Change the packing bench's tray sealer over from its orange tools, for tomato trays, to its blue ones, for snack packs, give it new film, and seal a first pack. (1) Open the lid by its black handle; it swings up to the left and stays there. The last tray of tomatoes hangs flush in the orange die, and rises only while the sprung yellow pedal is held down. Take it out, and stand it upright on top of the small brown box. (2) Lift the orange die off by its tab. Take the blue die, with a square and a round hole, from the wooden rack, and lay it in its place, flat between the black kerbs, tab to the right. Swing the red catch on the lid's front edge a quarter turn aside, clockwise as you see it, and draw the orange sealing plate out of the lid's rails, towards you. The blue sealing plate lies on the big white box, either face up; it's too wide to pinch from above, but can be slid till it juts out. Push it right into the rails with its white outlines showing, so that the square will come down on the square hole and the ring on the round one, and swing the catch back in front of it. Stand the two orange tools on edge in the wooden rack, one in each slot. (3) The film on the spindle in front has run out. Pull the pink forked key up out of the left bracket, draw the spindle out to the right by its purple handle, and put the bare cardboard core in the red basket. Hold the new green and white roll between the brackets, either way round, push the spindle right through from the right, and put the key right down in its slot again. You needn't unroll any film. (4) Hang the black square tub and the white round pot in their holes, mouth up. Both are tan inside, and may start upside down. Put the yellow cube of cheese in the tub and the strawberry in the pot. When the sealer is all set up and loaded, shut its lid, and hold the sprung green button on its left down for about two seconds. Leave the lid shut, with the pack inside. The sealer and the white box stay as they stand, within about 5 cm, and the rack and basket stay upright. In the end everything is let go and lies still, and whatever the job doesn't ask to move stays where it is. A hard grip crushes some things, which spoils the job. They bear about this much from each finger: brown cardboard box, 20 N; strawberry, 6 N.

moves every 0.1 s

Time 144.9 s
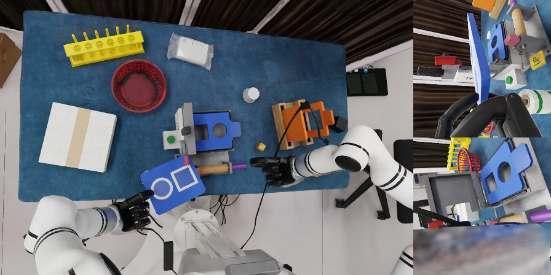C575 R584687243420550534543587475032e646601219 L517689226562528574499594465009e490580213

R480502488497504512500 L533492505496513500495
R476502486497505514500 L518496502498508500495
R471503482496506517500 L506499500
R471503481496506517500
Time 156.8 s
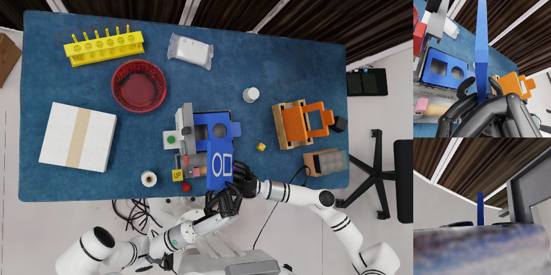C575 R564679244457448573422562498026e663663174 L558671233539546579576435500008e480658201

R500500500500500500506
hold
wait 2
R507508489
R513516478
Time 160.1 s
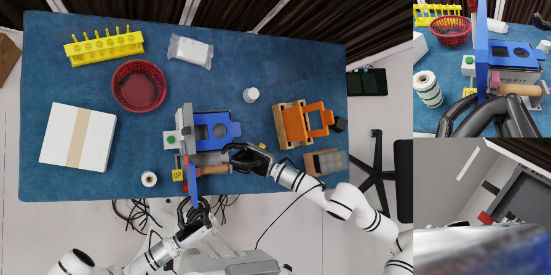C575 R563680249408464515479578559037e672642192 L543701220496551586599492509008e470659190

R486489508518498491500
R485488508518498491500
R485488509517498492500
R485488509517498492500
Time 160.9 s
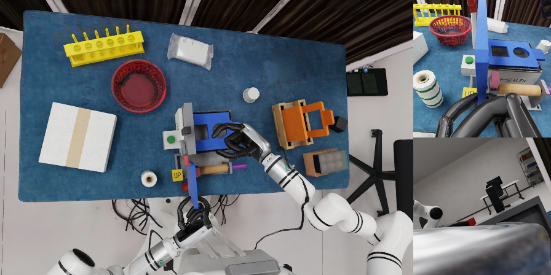C575 R554672257401486497491545589037e661650200 L543701220496551586599492509008e470659190

R484488510517498492500
R484489510517497491500
R484490510517497490500
R484490510517498490500
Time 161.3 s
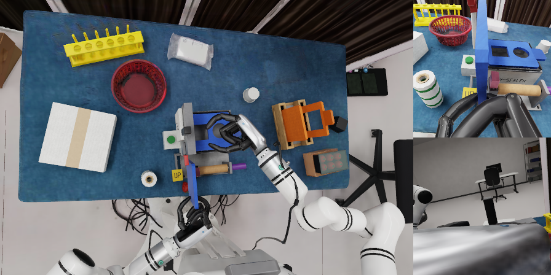C575 R548667262400501492493523597037e654651205 L543701220496551586599492509008e470659190

R483491510516498491500
R481493508513498492500e481493516
R481496506511498493500e482493515
R485497504508498495500
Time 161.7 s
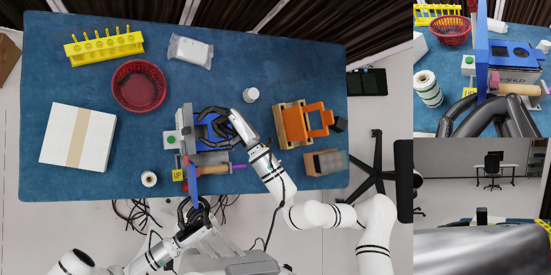C575 R541664266401514491492503600037e646649211 L543701220496551586599492509008e470659190

R488500502504499497500
R489502500
R489502498
R491502498
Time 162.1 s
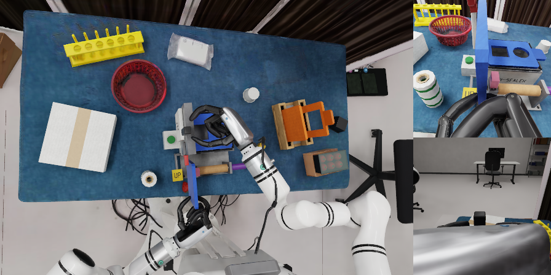C575 R536664266402517491491500600037e642649213 L543701220496551586599492509008e470659190

R492502499
R493502500
R493501499
R494500499e494495505
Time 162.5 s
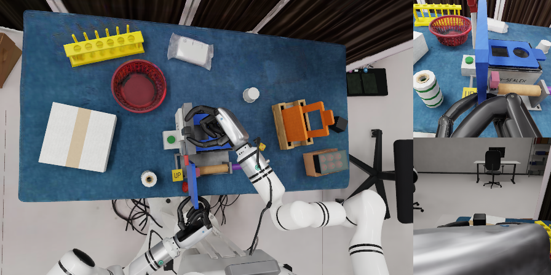C575 R534665266402517491491500600037e639650213 L543701220496551586599492509008e470659190

R497500500500500500461e497494505
R500501500501500499461
R501501501500501500487
R502500502500501500486
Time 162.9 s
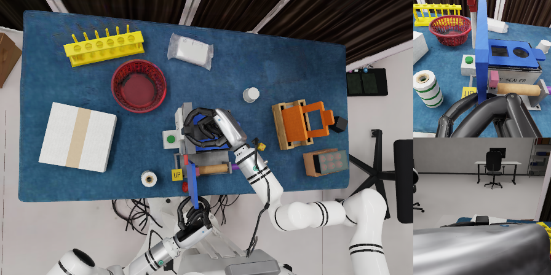C575 R532664265402517490490500600018e638648214 L543701220496551586599492509008e470659190

R502500502500501500486
R502500502
R502500502
R502500502
R501500502
R501500502
R501500502
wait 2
L499500505500501501496
L498499509501501502496
L497500513
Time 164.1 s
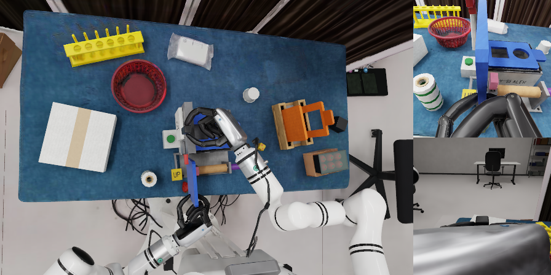C575 R533664265402517491491500600018e638648214 L543700222496551586599493508008e470658192

L498500514
L498500514
L497500514
L498503510
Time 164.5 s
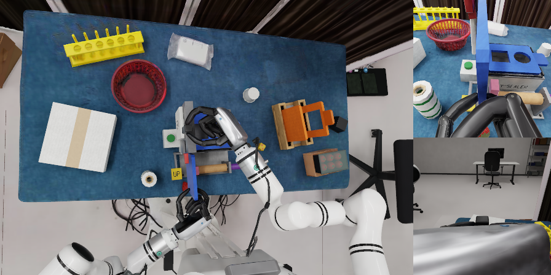C575 R533664266402516492492500600018e638648214 L542700227497551586599493508008e470656194

L498506507
R499501498 L499504503
R499501498 L500502503
R499501498 L499500505499500500496
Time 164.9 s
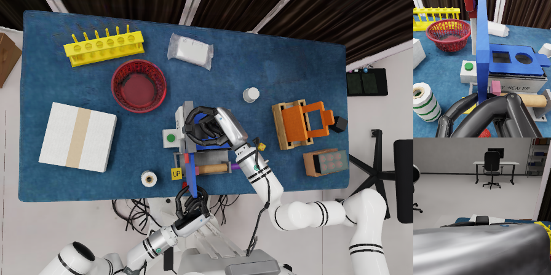C575 R533664266402517492492500600018e638649214 L542701228497550586599493508008e471656195

R499501498 L499499507498500500496
L498499507
L498498507498500501496
L498498507497500501496
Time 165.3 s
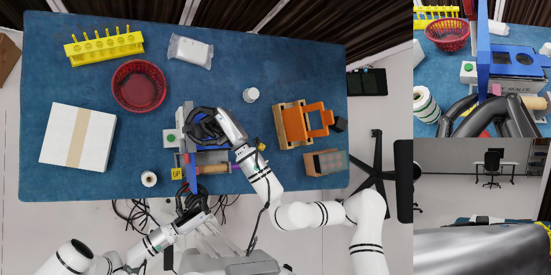C575 R533664266402517492492500600018e639649214 L542700230497553585599493508008e470654196

L498498508
L499499506
L499499504
L499500502
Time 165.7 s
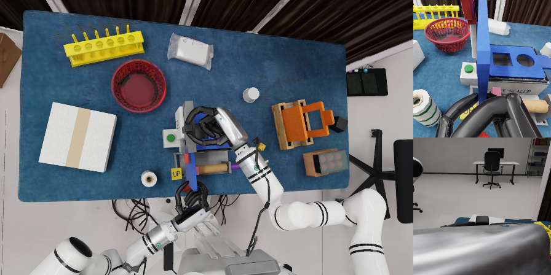C575 R533664266402517492492500600018e639649214 L542700232497554584599494508008e470652198

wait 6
L499498510498501500496
L498497519497502500496
L497498528
L498499531
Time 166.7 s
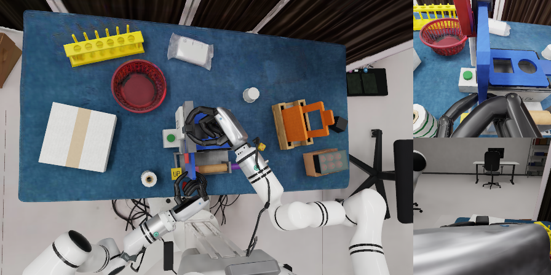C575 R533664266402517492492500600018e639649214 L541699240498557582600493507008e470647203

L498499531
L498499526
L499499521
L500500512
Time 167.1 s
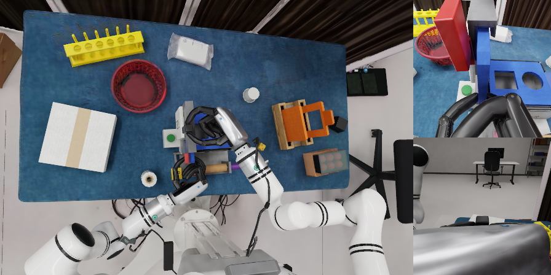C575 R533664266402517492492500600018e639649214 L540699250498556583600494507008e472644207

L500500509
L500500510
L499500511
L500500508
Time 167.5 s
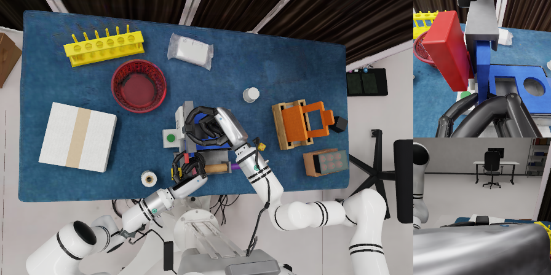C575 R533664266402517492492500600018e639649214 L540699254498556583600494507008e473643208

L500500507
L499500507
L499500507
L500500506
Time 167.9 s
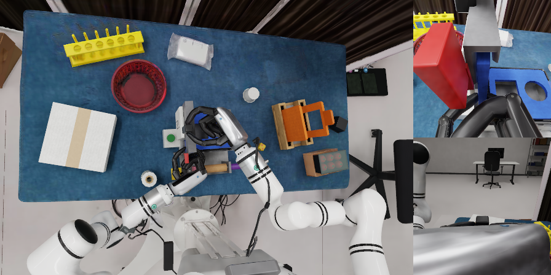C575 R533664266402517492492500600018e639649214 L540699257498556583600494507008e473643209

L500500505
L500500502
hold
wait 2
R499500499500500500529 L500500500499500500524
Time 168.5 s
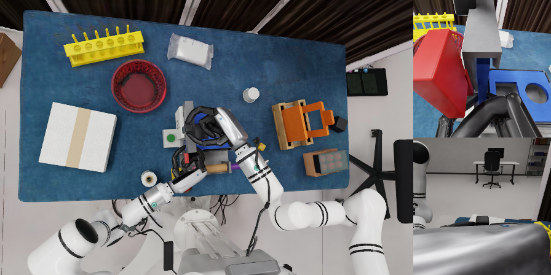C575 R533664266402517492492500600019e638649214 L539699258498556583600494507009e474643209

R499500499500500500529 L500500500499500500524
R499500499500500500520 L500500500500500500515
R500496502501500501507 L501501499500500500505
R500496502501500501505
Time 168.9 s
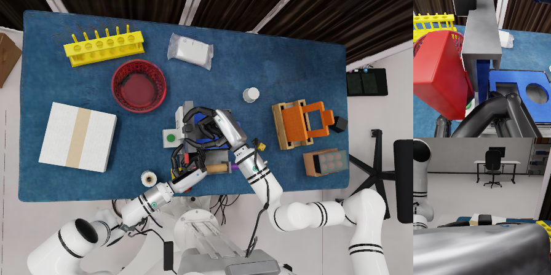C575 R533665265402517491491500600036e638649214 L539699258498556583600494507022e474642209

R501497502
R502499503
R516500502499500499500 L501500491
R530500501 L501500482
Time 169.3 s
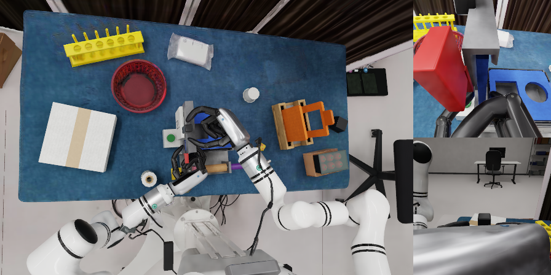C575 R534665265402517491491501600037e640648214 L540699257497556583600494507022e473643209

R537501502499500498500 L501501478
R532512496496498496500 L501501480
R528520492494496494500 L501499481
R526524491493496493500 L500499482
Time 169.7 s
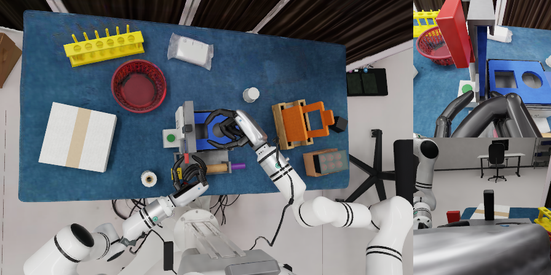C575 R547669264403521487488506599037e653643211 L540699249497556583600494507022e472644206

R526524491493497493500 L495492487502500500500
R525526490492497493500 L491486491504500501500
R524526489492497493500e517475498 L488482494505500501500
R526524489493498493509e515475498 L486479493506500502540
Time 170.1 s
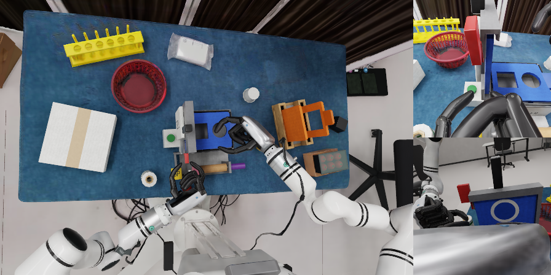C575 R559680260406529480486520597038e662634209 L537693244497551586600495506031e468642205

R528524489493499492509 L484476493507499503540
R527523489492499493506 L484476493506499502540
R527522489492500493500 L486479495505500502539
R529522489493500493500 L487481496505500502528
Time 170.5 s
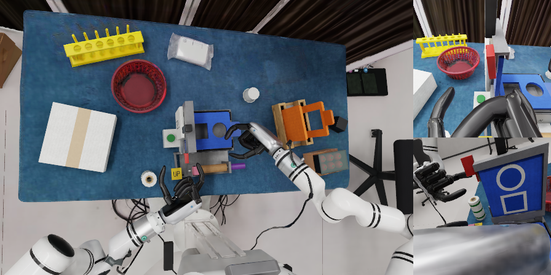C575 R568688256409535477487530595041e666627207 L532685241495544589600497506083e464637204

R529523488493500494500 L488482497505499502512
R527524488493500495500 L488483498505499502505
R527525489494501495500 L488483500505500501500
R526525489494501495500 L488483501505500501500
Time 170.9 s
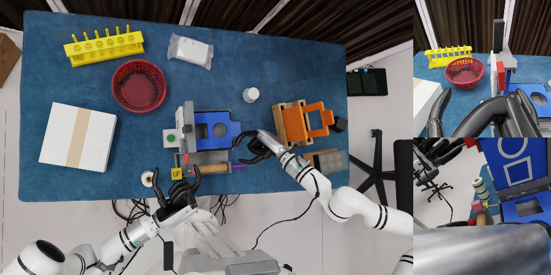C575 R580698251413540473490540591042e670623204 L527677241494537593600499507091e462632203

R524526489494500496500e505496494 L491489508503500501500
R523527489495500497500 L494495515
R523528489496500497500 L496496519502500501500
R523529489496500497500 L493495512
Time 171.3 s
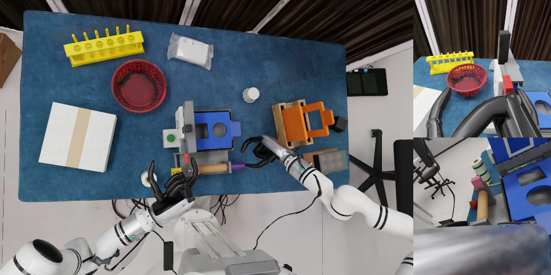C575 R589709247414543470492546588042e672624201 L525675245494535593600499507091e461629204

R521529489496500498500 L490494504
R521529488496501498500 L488494500
R512518492 L484498499
R503507496 L481502499
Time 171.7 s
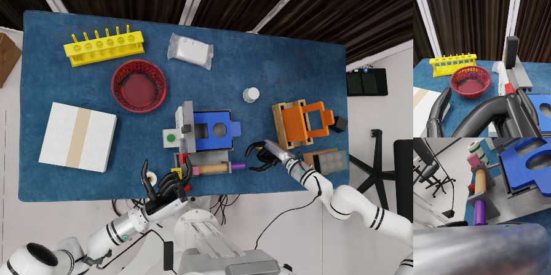C575 R596717244415543470495550586042e674627198 L521673246494535594600499506091e460627203

L482508499
L484512499
L491509499
L497504500
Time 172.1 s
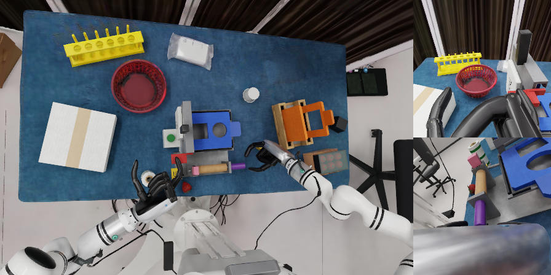C575 R596718244415543470494550586042e674627198 L515676246494534594600500507092e459629201

L499501500
L500501494
L501500489
L501500488
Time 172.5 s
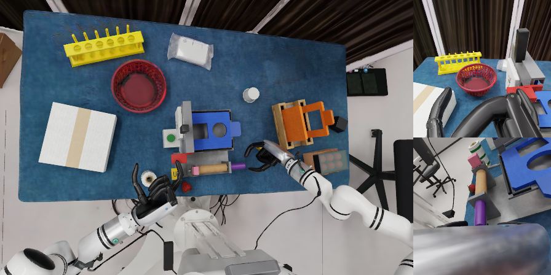C575 R595718244415543469494550586042e674627198 L516676243494534594600500507092e459629200

L500500493
L500500495
L500499494
L500500493
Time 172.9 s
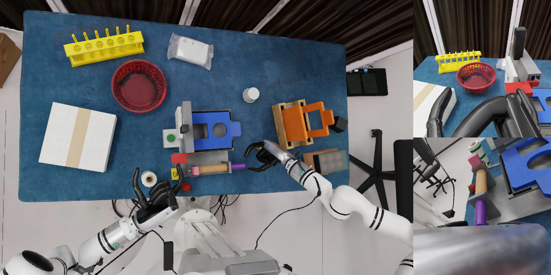C575 R595718244415543469494550586042e674627198 L516676240494534594600500507092e458629200

L500500493
L500499493
L500499494
L500500497
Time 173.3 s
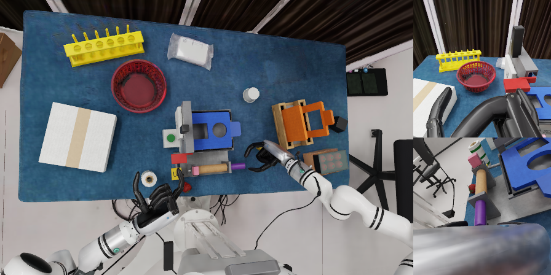C575 R595718244415543469494550586042e674627198 L516676238494534594600500507092e457630199

hold
hold
hold
R499496501504499498500 L510511499496500500460
R498492501507498496500 L521521498492500500460
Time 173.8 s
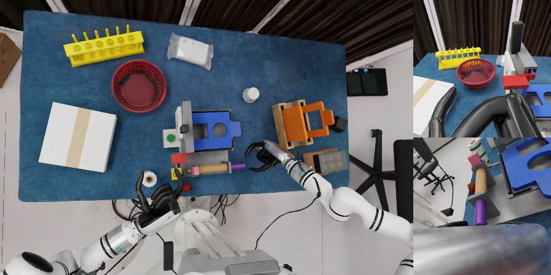C575 R596717244416545470494548587042e674628197 L517677238493536593600500507076e458630199

R496490500508498496500 L527524497490500500465
R496494500508498497500 L528523497490500499487
R495498499509498497500 L528524497490500499494
R495500498509499497500 L527524498490500499500
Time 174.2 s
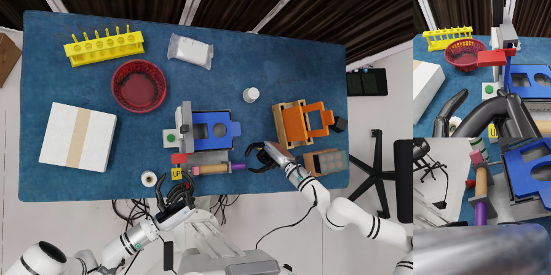C575 R594715244420554474494536593042e675633193 L529688237493551586600501508040e462636202

R496500497509499497500 L527524498490500499500
R498501498510499497500 L528525498490500499500
R499502497510499497500 L526523497491501499500
R495507495508499498500 L526523498491501499500
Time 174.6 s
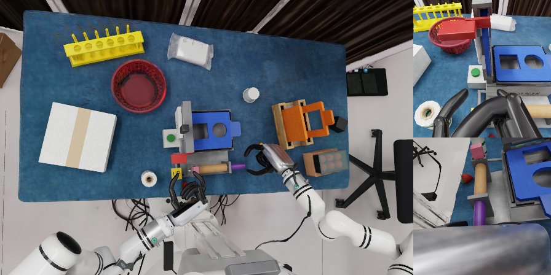C575 R593716243424562480493522597042e675642187 L539698236494562578600500507040e467642204

R492510495506500499500 L524523499492500499500
R492510495505500499500 L520519499493500500500
R492509497 L515517500495500500500
R492508498e493508503 L512515502496500499500
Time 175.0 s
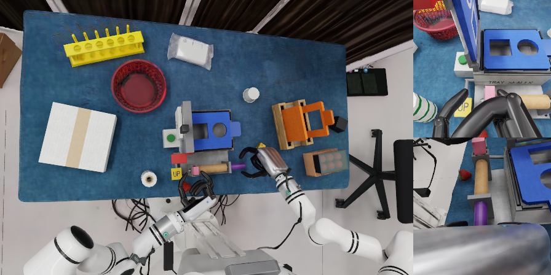C575 R590719241424563484493517598042e672650183 L546706236494569572600500508040e471646205

R493507499e494506505 L510513502497500500500
R494505499 L508510502498501500500
R496503499 L505506501
L502505502
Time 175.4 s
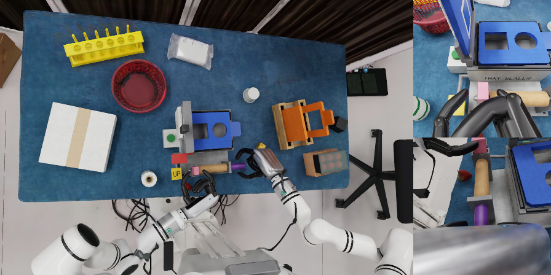C575 R588721241424563484493517598042e671651184 L548709236495571571600500507040e474648206

L501505503
L501506504
L501506504
L501506503
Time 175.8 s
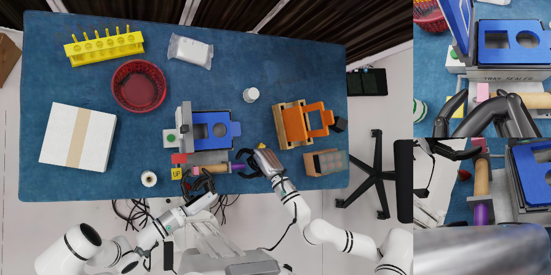C575 R588721241424563484493517598042e670652184 L548712238495571571600500507040e475649205

L501505503
R500500501500500500460 L501503502500500500461
R500500501500500500460 L501501501500500500461
R500500500500500500480 L501500500500500500489
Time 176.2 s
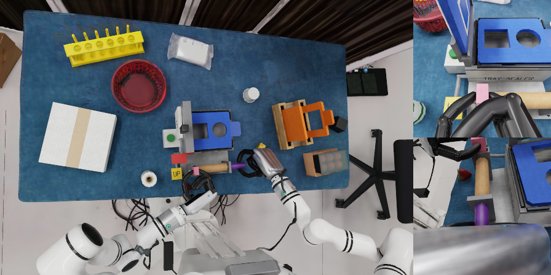C575 R588722241425564483493517598019e670651184 L549713238495571571600500507015e475650205

R500499501500500500485 L501500500500500500489
R500499501500500500485 L501500501500500500489
R500499501500500500485
hold
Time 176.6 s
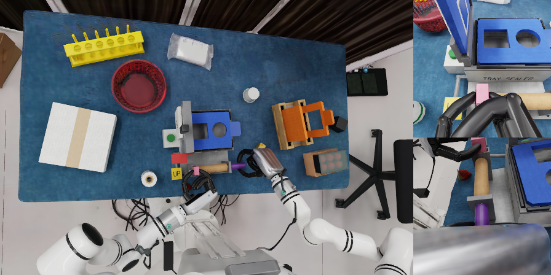C575 R588722241425564483493517598019e670651184 L549713238495571571600500507015e475650205

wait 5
L500493500
L500487500
L499482500
L499482500
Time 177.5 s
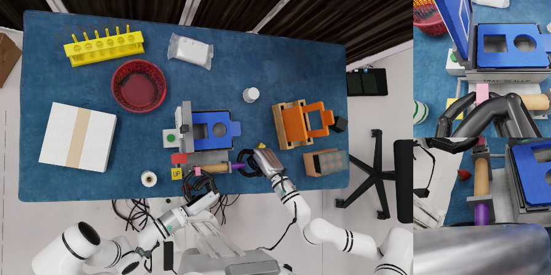C575 R588721241425564483493517598019e670651184 L549708238495571570600500507015e474647207

L499489501
L499497501
R504500500
R508500500
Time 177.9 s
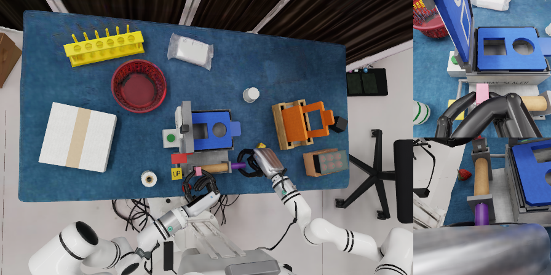C575 R589721241425564483493517598019e671651184 L549706238495571570600500507015e473645207

R510500501
R510500501
R511500501
R512500501
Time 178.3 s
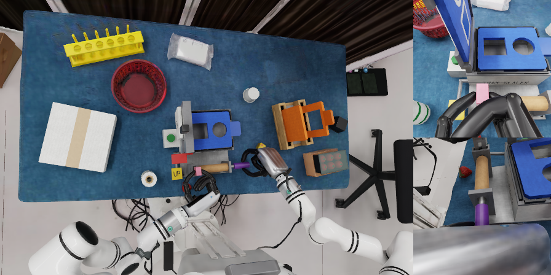C575 R592721241424563483492517598019e673648182 L549706238495571570600500507015e473645207

R512501501
R513501501
R517501502
R518501501
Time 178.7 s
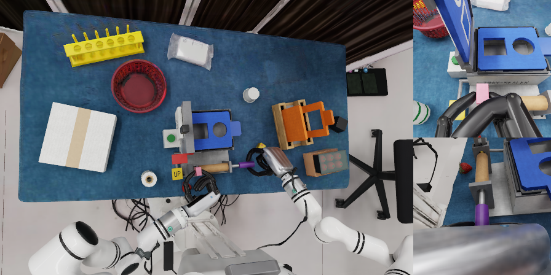C575 R597721242424563483492517598019e676646180 L549706238495571571600500507015e473645207

R517502501 L500505500
R515502500 L500510500
R513502500 L500512500
R508502500 L500507499
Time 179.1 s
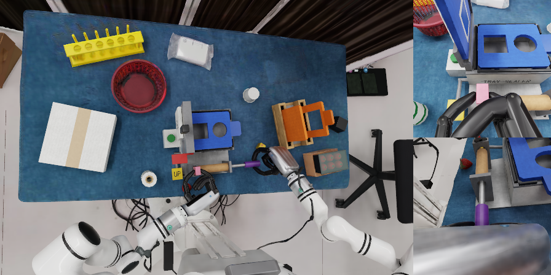C575 R602721242424563483492517598019e678643177 L549709238495571571600501507015e474647207

R504502499 L500505499
R503502499 L500506499
R503502499 L500508499
R502502499 L500508499
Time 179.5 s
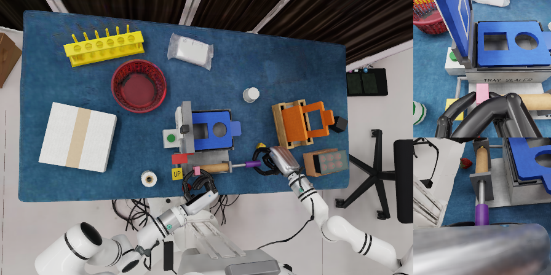C575 R602720242425563483492517598019e678643177 L549711238495570571600500507015e475649206

R502502499 L500508499
R502502499 L500505499
R502502499 L500502499
R501502499 L500501499
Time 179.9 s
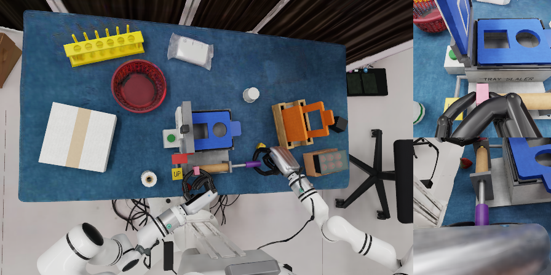C575 R602721242424563483493517598019e678643177 L549713238495570571600500507015e475650205

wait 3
L500501500499500500527
L500501500499500500527
L500501500500500500519
L501499499500500500506
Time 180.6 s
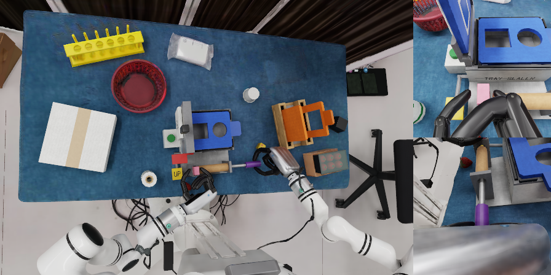C575 R602721242425563483493517598019e678643177 L549713238494571570600501507032e475650205

hold
hold
hold
L502486495500503503500
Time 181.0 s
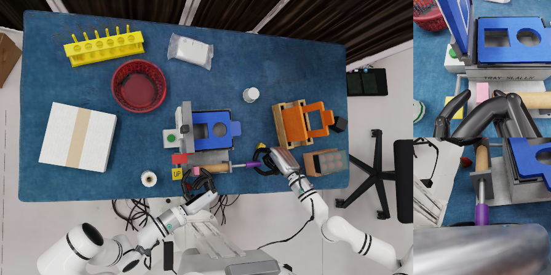C575 R602721242425564483493517598019e678643177 L549712237494571570600502507032e475648206

L505471489500507506500
L507475492500510510500
L507487497499512513500
L507494500499513514513
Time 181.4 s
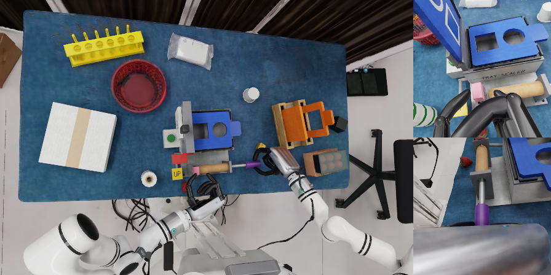C575 R602721242425564483493517598019e678643177 L552704235494571570598516492034e475634214

L507494501500514514513
L507497500500514514509
L507499500500514514500
L507501500499514515500
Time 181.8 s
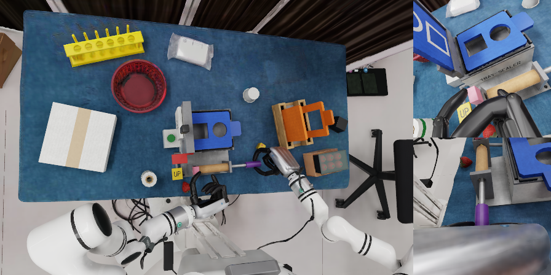C575 R602721242425564483493517598019e678643177 L555704235494571571592531476042e481620221

L507501500499514515500
L507502500500514514500
L506503500500515514500
L506504500500515514500
